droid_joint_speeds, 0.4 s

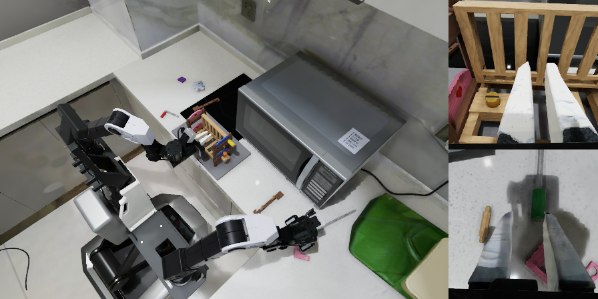R joints -30 126 -51 -32 10 -8, 425 -532 45, 72 -21 -66, -29 -96 -1, 30. L joints -58 144 -61 -76 58 -9, 398 -10 103, 100 0 -3, 0 -100 -2, 14. Camera 37 -514 989, 35 39 -85, 74 -67 0

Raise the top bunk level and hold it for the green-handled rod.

[0.00, 0.00, 0.00, 0.02, -0.02, -0.01, 0.69, 0.00, 0.00, 0.00, 0.01, 0.00, 0.00, 0.86]
